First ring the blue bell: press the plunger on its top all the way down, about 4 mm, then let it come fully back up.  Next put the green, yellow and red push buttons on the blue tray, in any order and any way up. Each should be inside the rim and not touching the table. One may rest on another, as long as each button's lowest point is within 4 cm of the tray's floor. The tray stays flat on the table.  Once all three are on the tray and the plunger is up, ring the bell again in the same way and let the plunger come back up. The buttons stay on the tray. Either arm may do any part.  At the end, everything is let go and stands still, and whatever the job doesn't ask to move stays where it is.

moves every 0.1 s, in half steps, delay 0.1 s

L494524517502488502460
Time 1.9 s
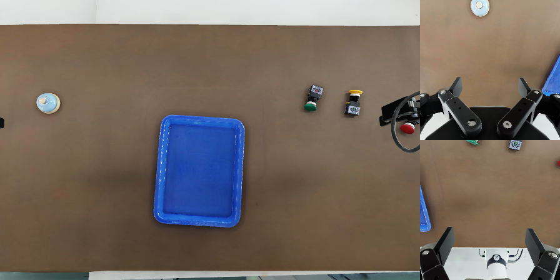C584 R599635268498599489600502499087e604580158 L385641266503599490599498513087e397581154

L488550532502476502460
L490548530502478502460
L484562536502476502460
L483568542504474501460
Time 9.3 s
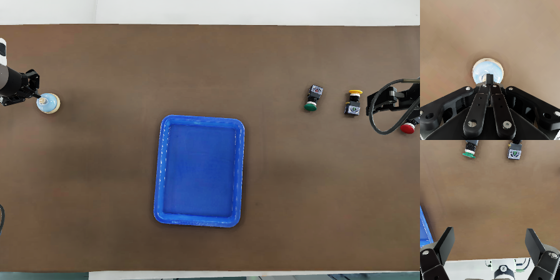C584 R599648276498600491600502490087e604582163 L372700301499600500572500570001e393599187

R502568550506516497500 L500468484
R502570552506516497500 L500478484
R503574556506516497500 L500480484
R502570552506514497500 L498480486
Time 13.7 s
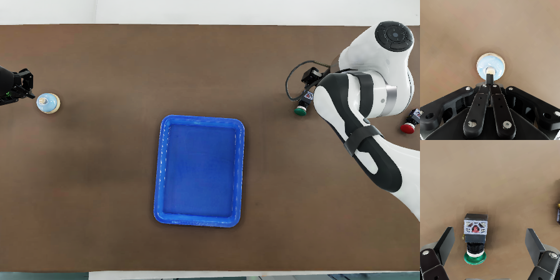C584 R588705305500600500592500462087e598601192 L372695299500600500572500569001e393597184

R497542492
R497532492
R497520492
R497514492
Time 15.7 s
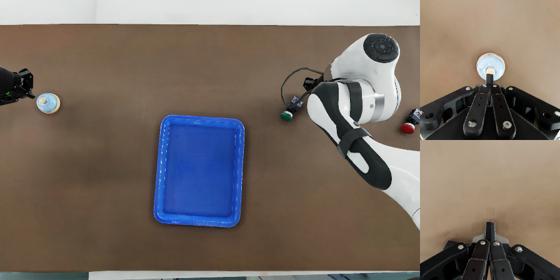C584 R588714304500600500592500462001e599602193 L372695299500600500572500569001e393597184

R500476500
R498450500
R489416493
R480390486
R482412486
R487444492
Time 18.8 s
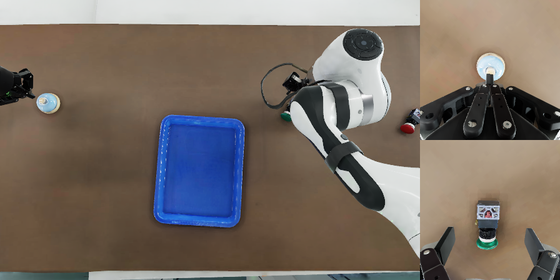C584 R571702297502600498583497444087e594598188 L372695299500600500572500569001e393597184

R498556482504506503500
R504558487504504503500
R501550494504502503500
R498540498504502503500
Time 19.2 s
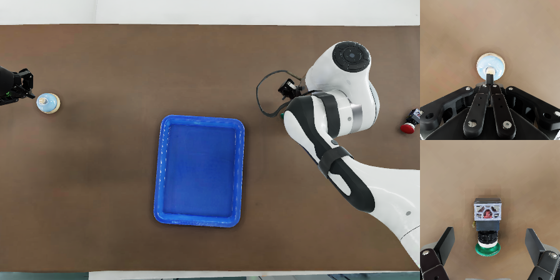C584 R571709294502600498581497442087e593598188 L372695299500600500572500569001e393597184

R496528500504502503500
R496518500504502503500
R496510500504502503460
R496506499504502503460
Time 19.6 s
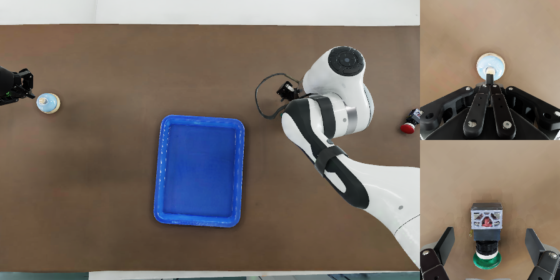C584 R571714294502600498581497442087e593599189 L372695299500600500572500569001e393597184

R496504499504502503460
R496504499504502503460
R496504499504502503460
R498504496502502504460
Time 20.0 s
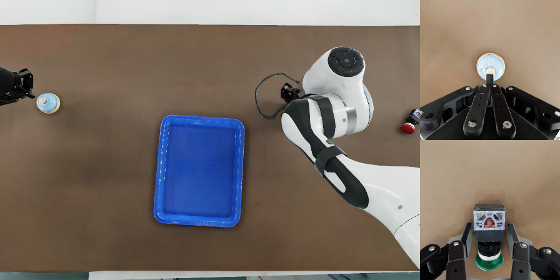C584 R571714295502600499581498442043e593599189 L372695299500600500572500569001e393597184

R497502494502502504462
R497502494500502504462
R497502494500502504462
R497502494
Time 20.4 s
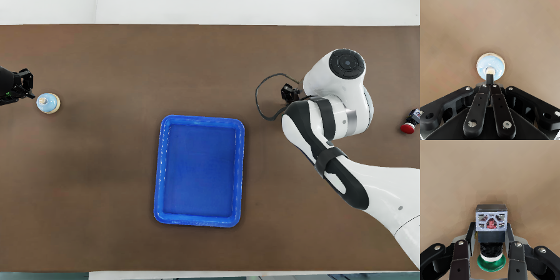C584 R571714295501600500581499441039e593599189 L372695299500600500572500569001e393597184

R497502494
R497502494
R497502494
R497476494
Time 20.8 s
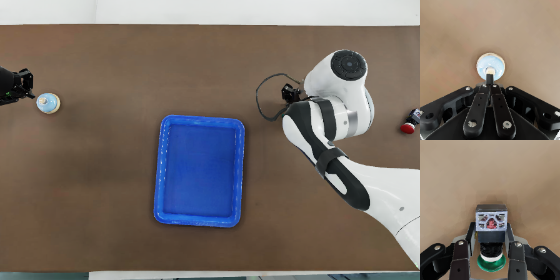C584 R571714295500600501580500441039e593598189 L372695299500600500572500569001e393597184

R495450495
R486414488
R480382484
R482394486
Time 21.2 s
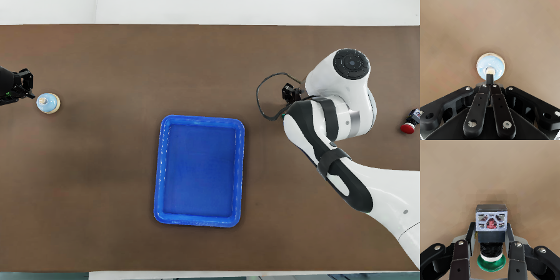C584 R570710294499600500580501440039e593597187 L372695299500600500572500569001e393597184

R489422491
R496456499
R502480502
R502490502
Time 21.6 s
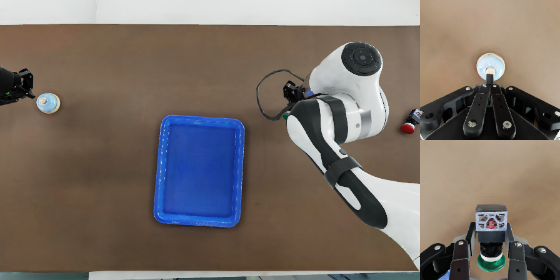C584 R568700292499600501581501441039e593593183 L372695299500600500572500569001e393597184

R502488504
R503488506
R501488508
R501490508
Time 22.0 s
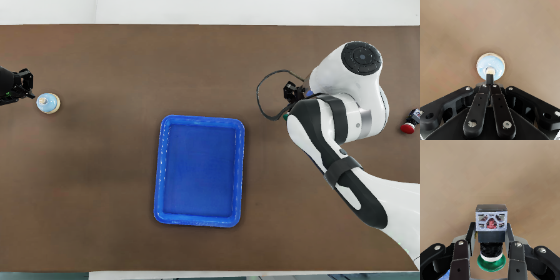C584 R568700292499600500581500441039e593593183 L372695299500600500572500569001e393597184

R501494506
R503500506
R502502504
R502504502
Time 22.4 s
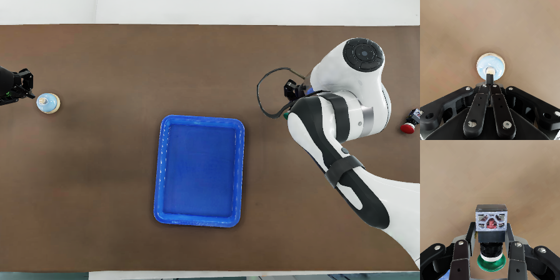C584 R567698292499600500581501441039e593593183 L372695299500600500572500569001e393597184

R502504502
R502504502
R502504504
R502502504
R502500504
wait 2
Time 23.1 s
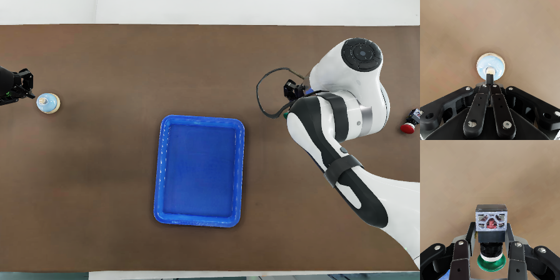C584 R568699292500600500581500441039e593594183 L372695299500600500572500569001e393597184

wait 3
R476490485
R452480472
R428474459
R419468448
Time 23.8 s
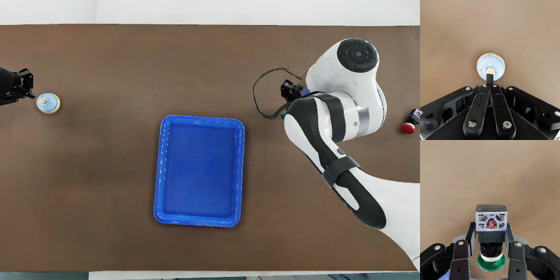C584 R564698292499600500580500441039e593594183 L372695299500600500572500569001e393597184

R420466443
R424472439
R428480436
R434488436
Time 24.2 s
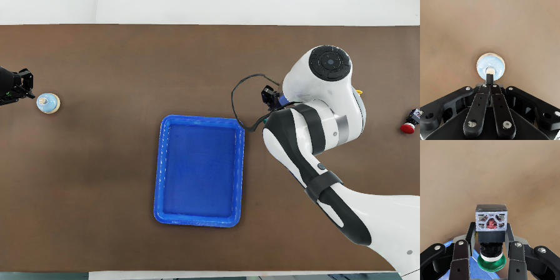C584 R550695286499600500581500441039e590592180 L372695299500600500572500569001e393597184

R433494434
R433494434
R434494436
R432494436
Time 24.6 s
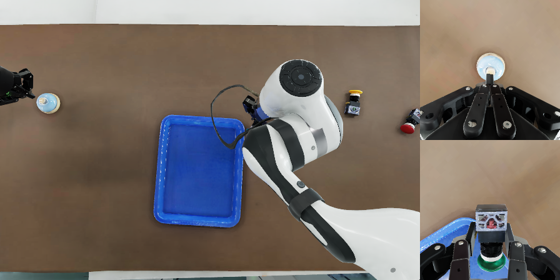C584 R538695279499600499581500441039e587592178 L372695299500600500572500569001e393597184

R430494438
R434494440
R432494440
R432494440
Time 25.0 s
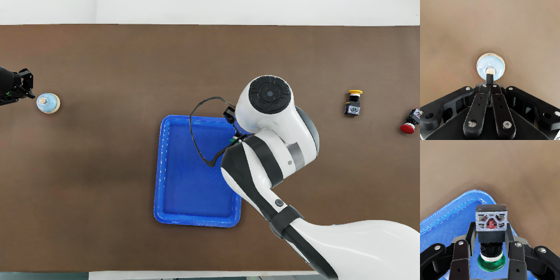C584 R525695272500600499581499441039e584591176 L372695299500600500572500569001e393597184

R434494442
R432494442
R431496444
R431496446
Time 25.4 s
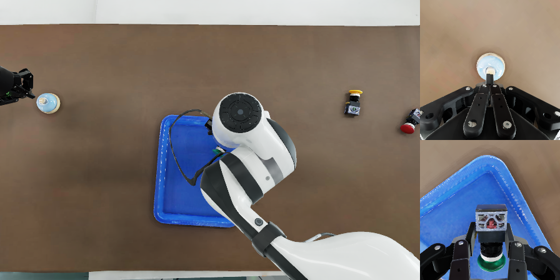C584 R513695264500600499581499441039e581591174 L372695299500600500572500569001e393597184

R429496448
R425498451
R426500455
R424518459
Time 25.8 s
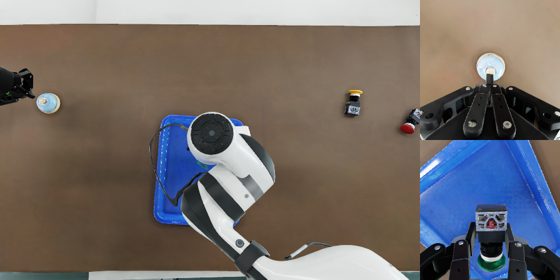C584 R502694256500600499581500441039e577591172 L372695299500600500572500569001e393597184

R427536463
R434546470
R450558484
R467560496
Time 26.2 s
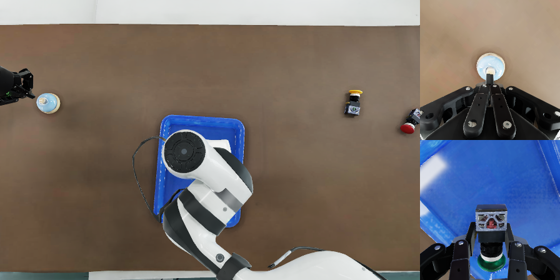C584 R492698249501600499581499441039e574593173 L372695299500600500572500569001e393597184

R480556502
R487540506
R491532505
R492524503
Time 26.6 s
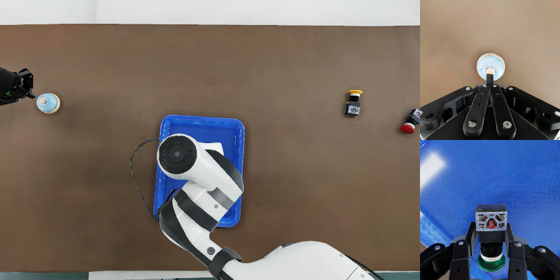C584 R489706249501600498581498441039e571596175 L372695299500600500572500569001e393597184

R492522503
R494522503
R494518501
R494520501
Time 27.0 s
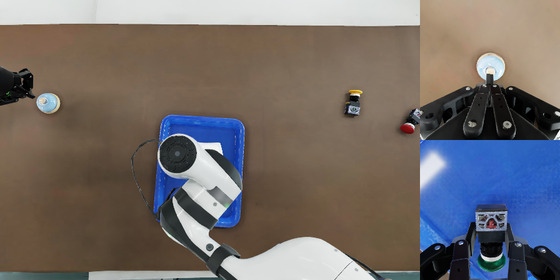C584 R489709249501600498581498441039e570598176 L372695299500600500572500569001e393597184

R496520500
R496520500
R496518500
R498514498
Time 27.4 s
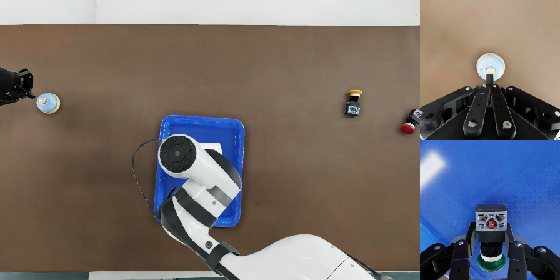C584 R489711249501600498581498441039e570598177 L372695299500600500572500569001e393597184

R498510498504498501525
R498508498504498501525
R498506498504498501525
R498506498504500501519
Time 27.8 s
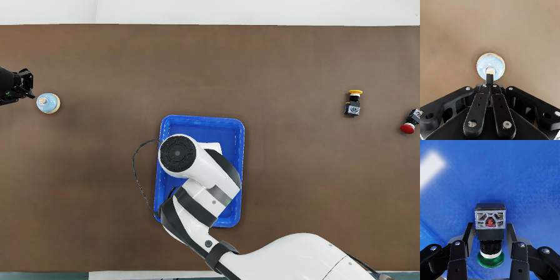C584 R489712249501600498581498441044e569599177 L372695299500600500572500569001e393597184

R500506498504500500506
R504504498
R504502500
R504498500
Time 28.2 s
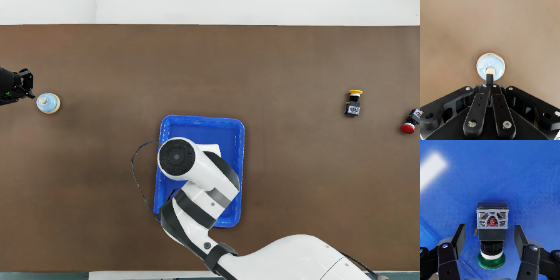C584 R488713249500600500581500441063e569599177 L372695299500600500572500569001e393597184

R504496501
R504496500
R502496500
R502496498
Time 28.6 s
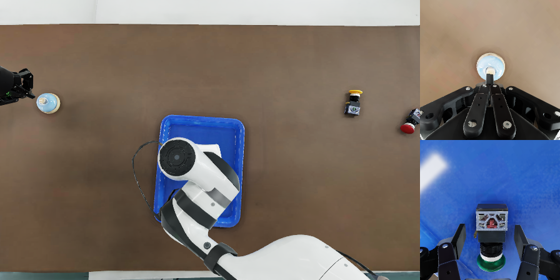C584 R488713249501600500581500441063e569599177 L372695299500600500572500569001e393597184

R502496498
R502496498
R502496498
hold
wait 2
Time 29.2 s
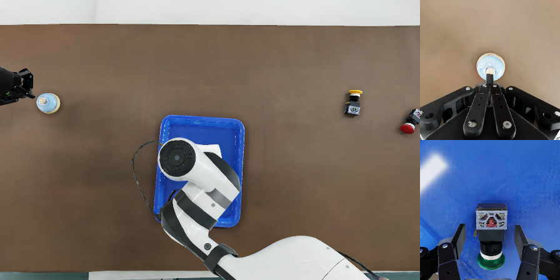C584 R488712249500600500581500441063e569598176 L372695299500600500572500569001e393597184

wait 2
R500478500
R500456500
R504426501498500500524
R508404501498500500524
R514392502496500500524
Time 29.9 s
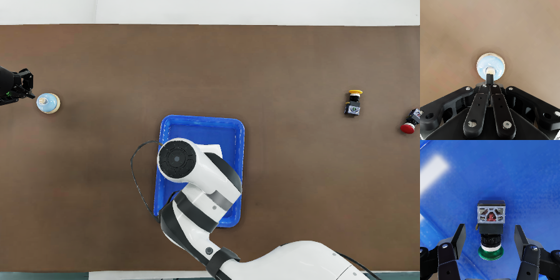C584 R488709249500600501581501441064e570597175 L372695299500600500572500569001e393597184

R519390506496500500511
R515424504
R506460501494498501500
R498490498492496503500
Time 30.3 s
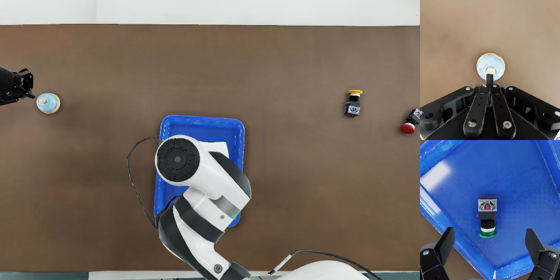C584 R492692250501600503580501440087e574592170 L372695299500600500572500569001e393597184

R494504497492496503500
R494506497490496503500
R494506497490496503500
R492506499492498503500
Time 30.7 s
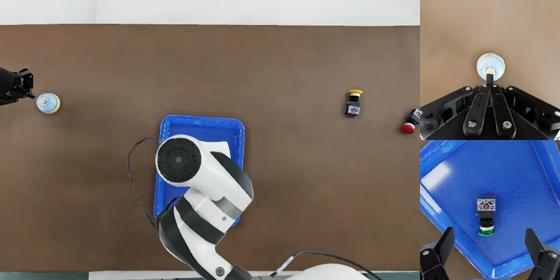C584 R492691250501600503580501440087e575591170 L372695299500600500572500569001e393597184

R490504501494498503500
R490502501
R490502501
R494500501
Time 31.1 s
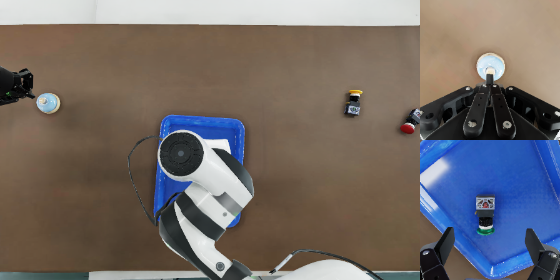C584 R492691250500600500581500441087e574592171 L372695299500600500572500569001e393597184

hold
hold
hold
hold
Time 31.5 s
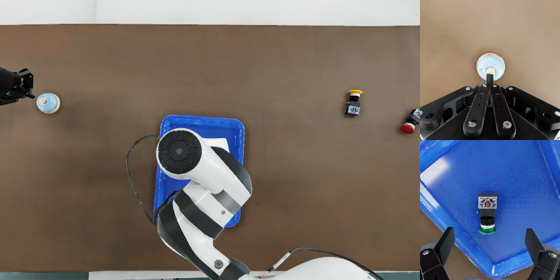C584 R491691250500600500581500441087e574592171 L372695299500600500572500569001e393597184

R506500503e502500502
R522504517500498498500e507502509
R545512539500494496500e514504518
R575520565500490496500e524508533
R602528590499484494500e534514546
R630532609501482492500e545518555
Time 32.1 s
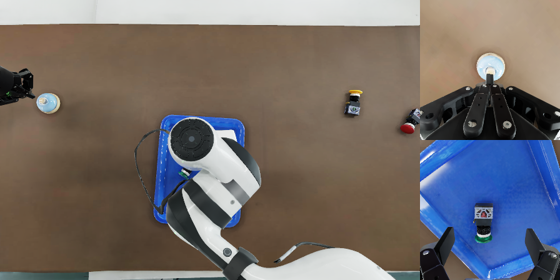C584 R497693255500600498583499444087e577593174 L372695299500600500572500569001e393597184

R652536620501478492500e556522562
R671534624499476492500e568524564
R687532624499474494500e583526564
R702528620500474496500e594526561
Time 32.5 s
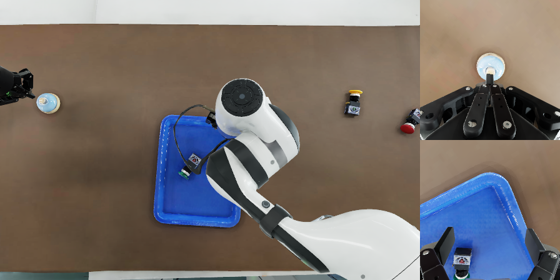C584 R518697270502600497587497451087e584595181 L372695299500600500572500569001e393597184

R714522613500474498500e605526553
R720516602500474498500e612526544
R723510591500474500500e617526534
R721504579502474500500e618526522
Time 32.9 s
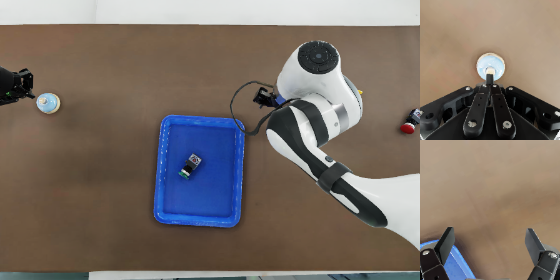C584 R557700290502600495593496464087e603598189 L372695299500600500572500569001e393597184

R716500566504476501500e616526512
R704494553506478501500e611524500
R688492539506480501500e602520493
R667490528506482499500e589518489
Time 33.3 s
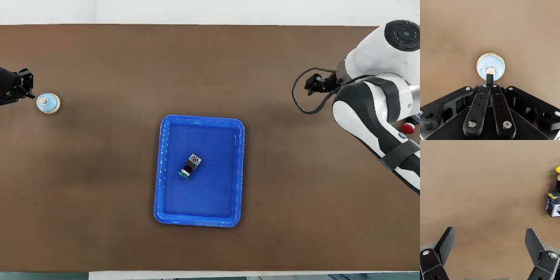C584 R588699299500600496596499473087e619601191 L372695299500600500572500569001e393597184

R637490519506484497500e573516487
R602492513505486495500e555514489
R562496510503490496500e534512496
R525502507503492494500e516508500
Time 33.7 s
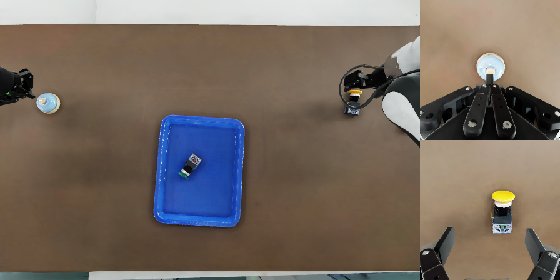C584 R616697302498600499598502480087e633603188 L372695299500600500572500569001e393597184

R503506506501494494500
R495506505501494494500
R495506505501496494500
R499508504501496492500
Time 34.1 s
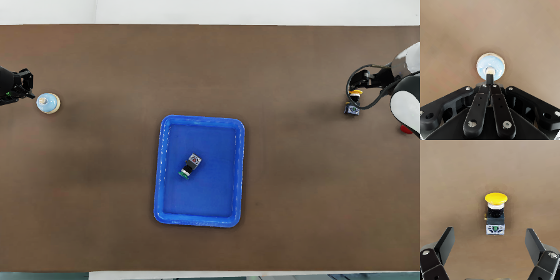C584 R618696303497600500598503481087e635603187 L372695299500600500572500569001e393597184

R500508504501496492500
R499508504499498494500
R496506502
R496504502
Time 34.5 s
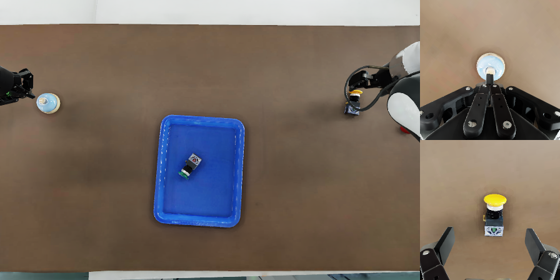C584 R618697303499600500599501484087e635604188 L372695299500600500572500569001e393597184

hold
hold
hold
hold
